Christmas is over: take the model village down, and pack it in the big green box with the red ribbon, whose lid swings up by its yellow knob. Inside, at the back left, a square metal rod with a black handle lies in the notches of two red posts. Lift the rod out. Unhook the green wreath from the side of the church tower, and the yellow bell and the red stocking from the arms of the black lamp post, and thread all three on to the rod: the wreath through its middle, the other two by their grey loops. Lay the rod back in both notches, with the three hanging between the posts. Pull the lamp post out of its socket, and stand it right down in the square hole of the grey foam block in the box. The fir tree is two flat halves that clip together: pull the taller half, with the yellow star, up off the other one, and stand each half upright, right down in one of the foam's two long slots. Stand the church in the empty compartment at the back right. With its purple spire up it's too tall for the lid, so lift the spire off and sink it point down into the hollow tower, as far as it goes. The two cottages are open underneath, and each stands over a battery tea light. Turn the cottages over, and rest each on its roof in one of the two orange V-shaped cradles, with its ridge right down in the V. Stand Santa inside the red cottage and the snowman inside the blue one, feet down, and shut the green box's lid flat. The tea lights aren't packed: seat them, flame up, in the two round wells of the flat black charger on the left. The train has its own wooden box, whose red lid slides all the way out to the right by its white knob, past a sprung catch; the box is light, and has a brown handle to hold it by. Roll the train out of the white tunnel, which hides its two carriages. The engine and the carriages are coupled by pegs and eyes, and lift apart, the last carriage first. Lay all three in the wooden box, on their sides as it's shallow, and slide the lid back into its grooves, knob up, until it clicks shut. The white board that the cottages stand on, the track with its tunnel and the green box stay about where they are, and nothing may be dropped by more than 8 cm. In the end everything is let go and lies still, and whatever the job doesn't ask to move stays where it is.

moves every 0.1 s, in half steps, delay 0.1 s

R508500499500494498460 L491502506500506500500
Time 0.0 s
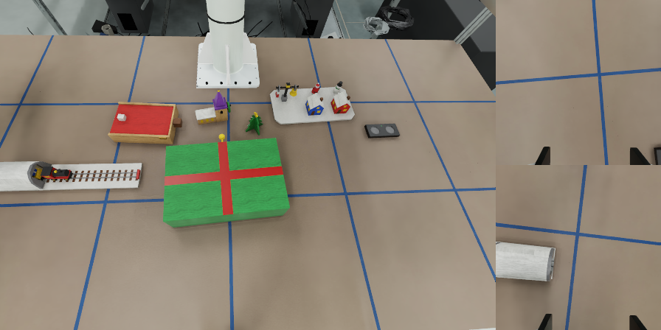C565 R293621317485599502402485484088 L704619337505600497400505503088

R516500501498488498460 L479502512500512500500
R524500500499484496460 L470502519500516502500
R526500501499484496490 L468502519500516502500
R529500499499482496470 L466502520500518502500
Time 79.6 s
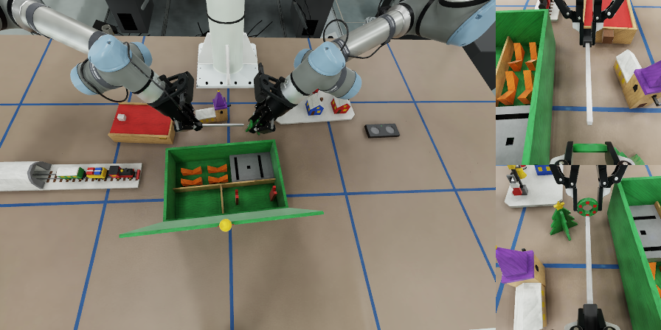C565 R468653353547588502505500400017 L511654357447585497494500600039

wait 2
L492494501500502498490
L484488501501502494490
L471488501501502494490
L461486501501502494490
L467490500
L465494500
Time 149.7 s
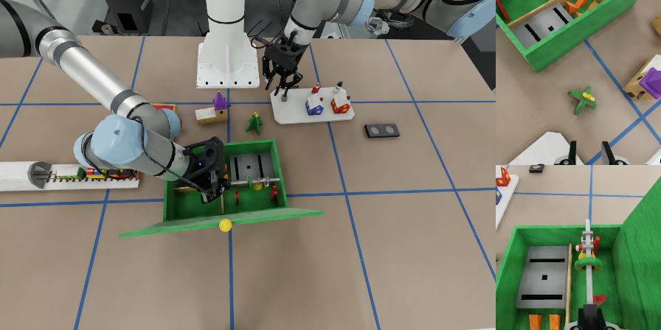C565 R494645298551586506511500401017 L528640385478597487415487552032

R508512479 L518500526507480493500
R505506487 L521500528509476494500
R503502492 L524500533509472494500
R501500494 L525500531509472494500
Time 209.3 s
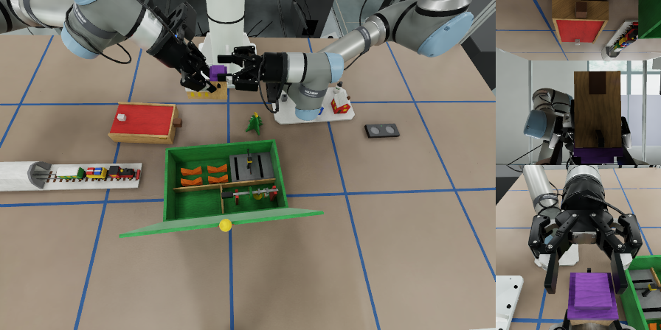C565 R483618365564576503505500400045 L486605369400500494506500400064

R495514458500504500490 L546504502500500498462
R496516457 L546508504501498496462
R495516452 L545512508501498494462
R493516448 L547516511503498494490
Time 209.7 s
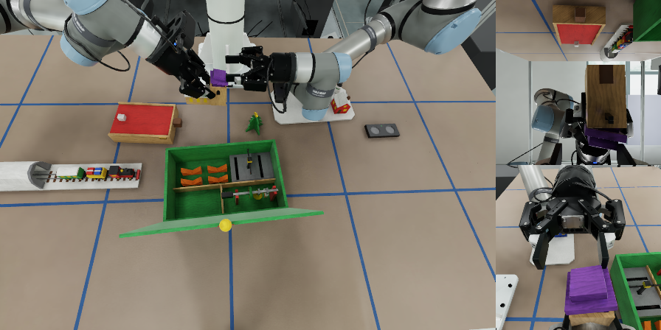C565 R482620360564576502504500400045 L492605369400501494506500400055

R495518452 L545518508503496492471
R493518452500502500490 L546518506503496492485
R493518452 L546518506501496492500
R495514462 L537516507501496494500
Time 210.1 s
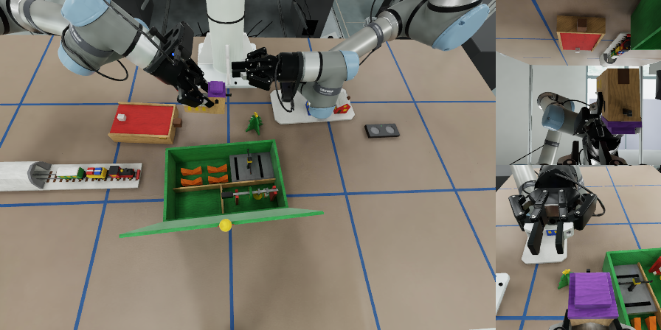C565 R482622354564576502503500400045 L497607370400504493507501400026

R495514462500504500490 L529520507501496492500
R495514460 L523524508502494490500
R495516458 L520530512504494489500
R494518456 L518534513505492487500
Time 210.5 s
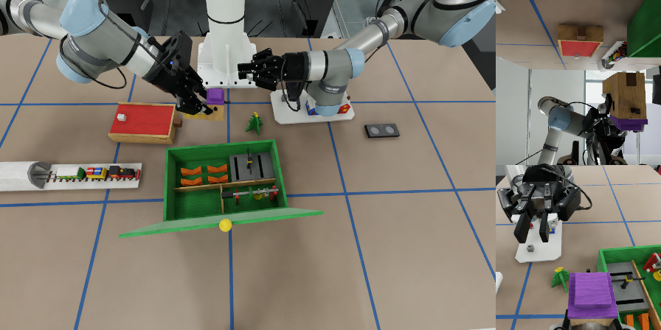C565 R481623350564576501502500400045 L500610371401508491509502400026

R494518454 L518536513505492485500
R495518452500502500490 L517538515505492485500
R495518452 L516538515505492485500
R495514460 L514532513505494487500
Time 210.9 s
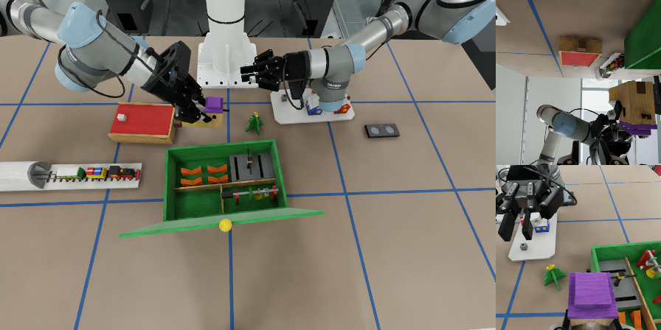C565 R481626344565576501501500400045 L502614373402514488513503401026

R495514460500504500490 L514532513505494487500
R495514460 L514532511503494486500
R494516456 L514534511503492486500
R494516454 L516536513503492486500
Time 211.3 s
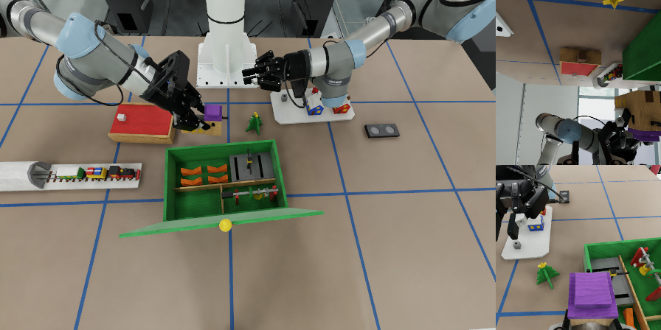C565 R480627339565576500500500400045 L504618374403520486515504401026

R493518452500504500490 L516538513505492485500
R493518452 L518538513505492485500
R493518452 L518538513505492485500
R495514460 L514532511505494487500
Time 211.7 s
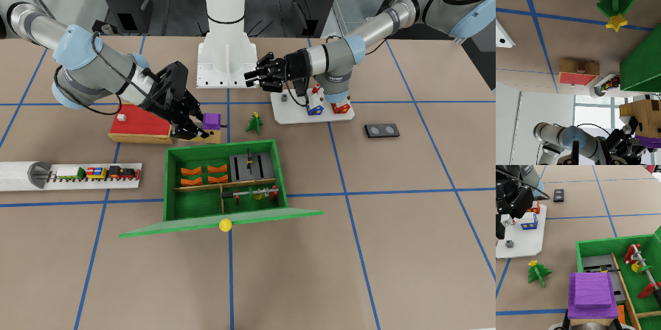C565 R479630334565576499499500400045 L506622376405526483519505402026

R495514460 L515532509505494487500
R495514460 L515532509503492486500
R495516458500502500490 L517534509503492486500
R494516454 L519536510503492486500
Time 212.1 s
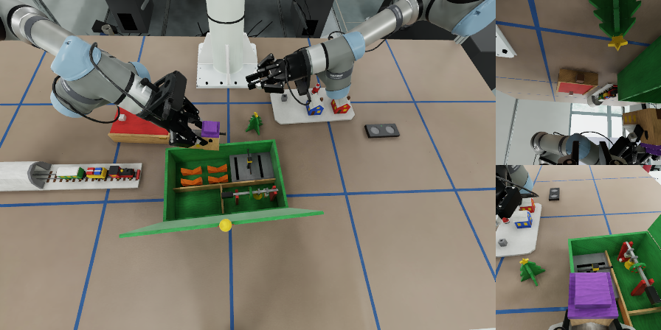C565 R479631329565576499498500400045 L507626377407532481522505403026

R494516454500504500490 L519536510505492485500
R495518452 L519538508505492485500
R493518452 L519538508505492485500
R495514460 L515532507505494487500
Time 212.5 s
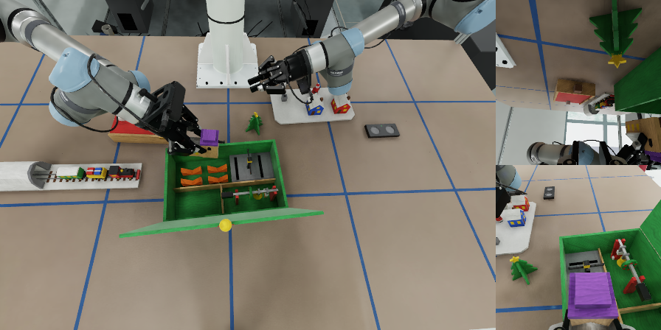C565 R478633324565576498497500400045 L509630378410538478525505403026

R495514460 L517532505505494487500
R495514460500502500490 L517532505505494487500
R494516456 L520534504505492487500
R494516454500504500490 L520536504505492487500
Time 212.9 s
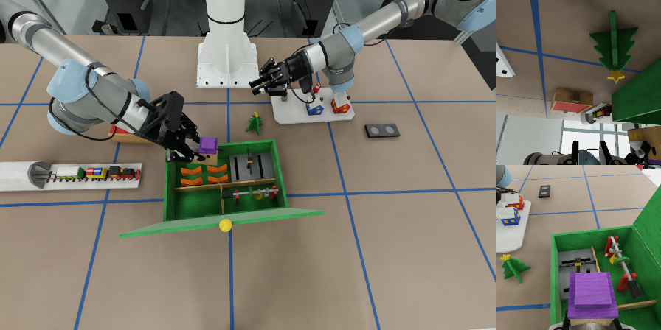C565 R477635319565576498496500400045 L511634379413543477528505404026

R493516452 L520536504503492484500
R493516452 L520538504503492484500
R493516452 L522538504503492484500
R495514460500502500490 L518532503505494487500
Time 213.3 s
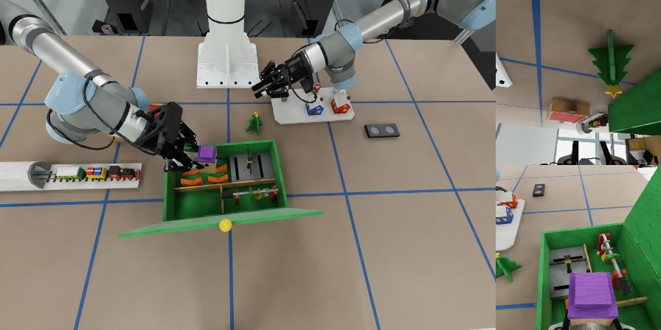C565 R477637314564576497495500400045 L513638379417549475532505405026

R495514460 L518532501505494487500
R495514460500504500490 L520532500505492487500
R494516456 L520534500505492487500
R494516454 L523536498505492487500
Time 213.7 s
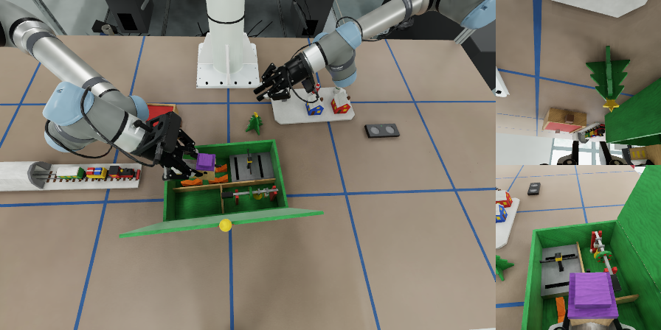C565 R476639309564576496494500400045 L516642379420554474534505406026

R495516452 L523538498505492485500
R495516452500504500490 L523538498505492485500
R493516452 L523538498505492485500
R495514462 L518530499503494486500
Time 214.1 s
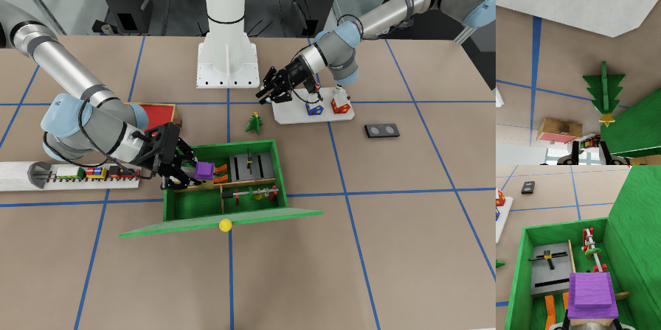C565 R476641304564576495493500400045 L518647379425559472538504407026

R494512464 L521532498503492486500
R496512469 L521532498503492486500
R496510469 L523534498505492487500
R495510471 L523536498505492487500
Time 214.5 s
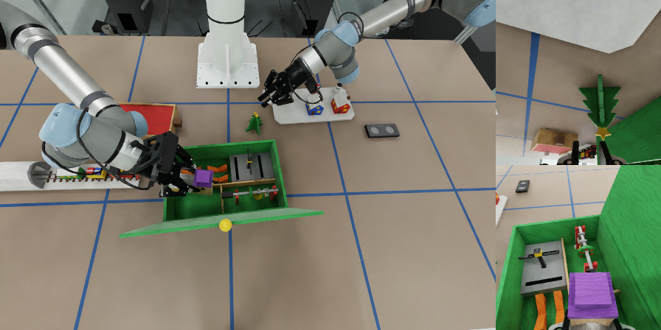C565 R475643300564576495492500400045 L520651379429564471541503409026

R495508473 L523534498505494487500
R496508475502502500490 L521532498505494487500
R496506477 L519528497502494488500
R498506479 L517526497502494488500
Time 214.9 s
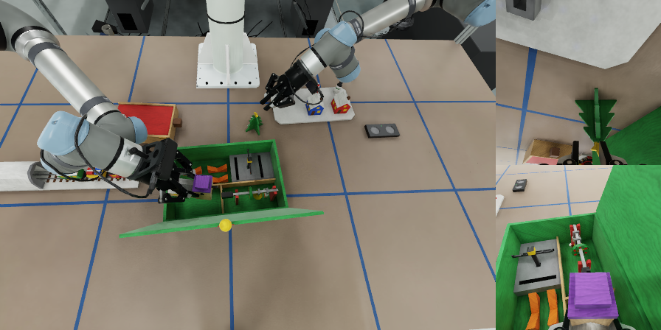C565 R475644297564576495492500400045 L523654379433568470543503410026

R498506479 L515524497502494490500
R499504486 L511518498501496492500
R498502489 L511516498501496494500
R499500494 L510514500501496494500
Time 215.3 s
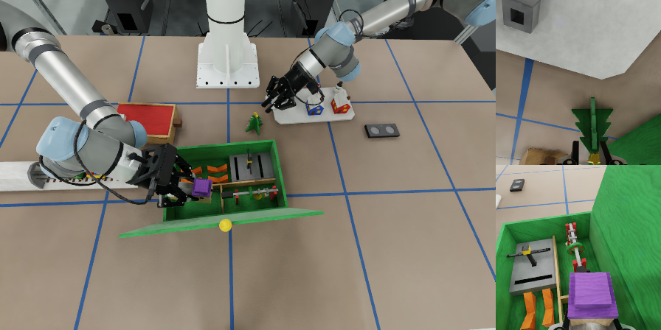C565 R474645295564577495491500400045 L524657378437571469545502411026

R499500496 L510514500503496494500
L510514500503498494500
L510514500503498494500
L508512499501498494500
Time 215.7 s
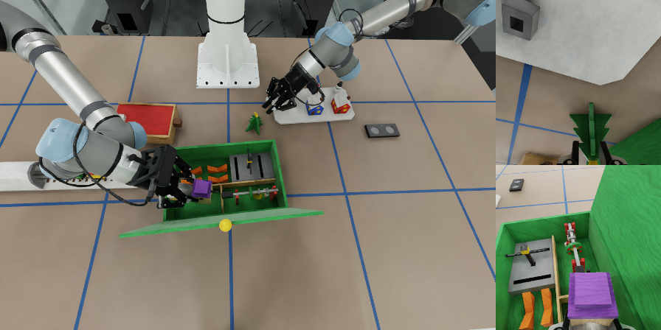C565 R474645294564577495491501400045 L525659378439573469546502411026

L509512498
L509510498
L507510497501498496500
L506510499
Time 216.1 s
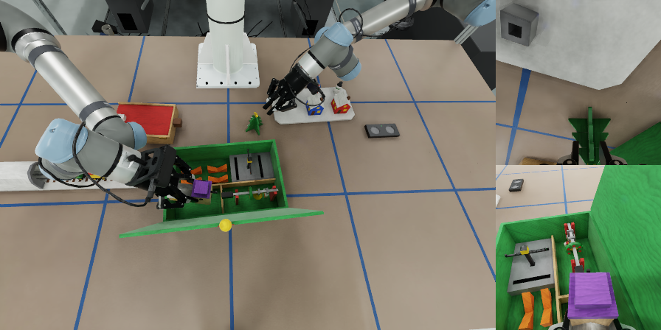C565 R474645294564577495491501400045 L526660378440574469547501412026

L508510499501498496500
L506510499
L506510499501498496500
L506510499
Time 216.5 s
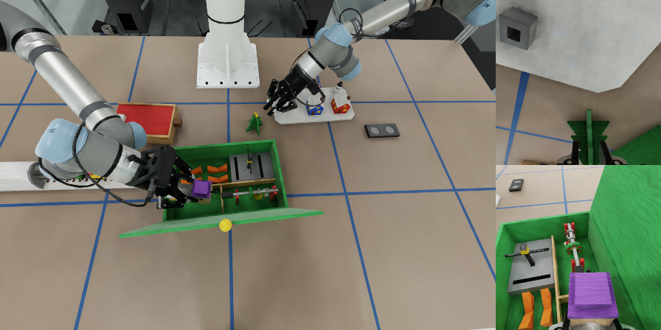C565 R474645294564577495491501400045 L526661378441575469547501412026

L508510499501498496500
L506510499
L506510499501498496500
L506510499
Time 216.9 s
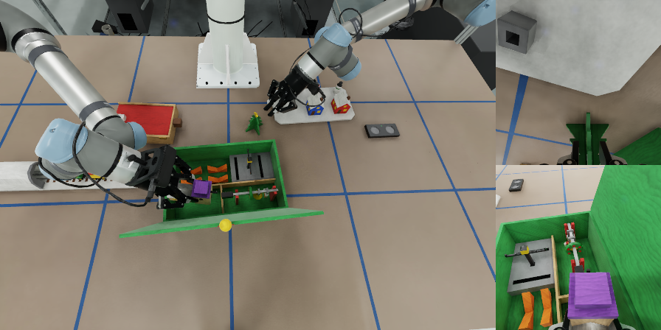C565 R474645294564577495491501400045 L527661378442576469548500412026

L506508499
L504506499
L504504499
L504504499
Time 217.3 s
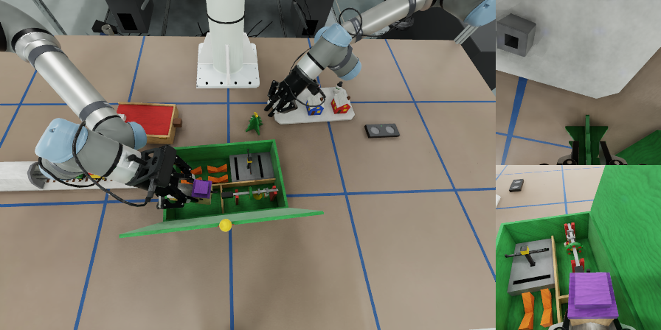C565 R474645294564576495491501400045 L528662378443576469548500412026

L502502498
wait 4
R500512500499502496490
R502524500499504492490
R502536500498504487490
R502534502500504488490
R504536501500502490490
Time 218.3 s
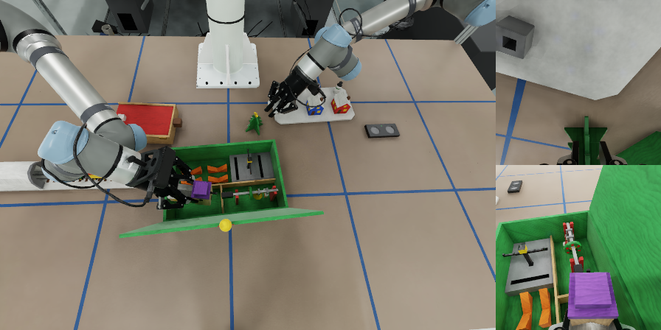C565 R474648294567574493490500401045 L528662378444576469548500413026

R504536501499502494490
R504538501
R504538501
R504536501
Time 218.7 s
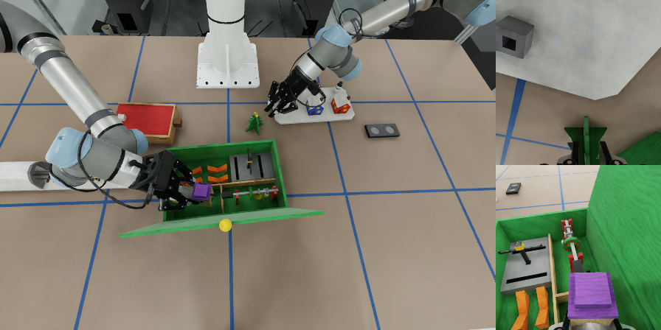C565 R474652294568573493489500401045 L528662378444576469548500413026

R504534501
R504530501
R504528501
R504524501
